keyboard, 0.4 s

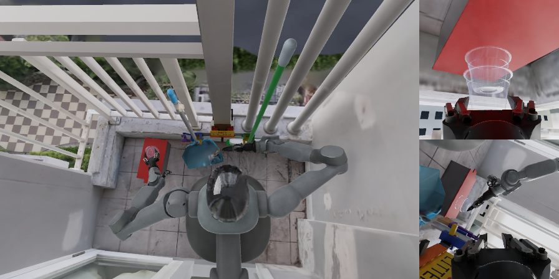R -4 1425 334, -98 18 -2, -15 -88 -46, 26. L -526 1622 377, -34 49 80, -92 2 -40, 69. Camera 1834, -6 96 27, 100 7 0

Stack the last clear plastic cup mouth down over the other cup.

R> x1 L> f12 x5
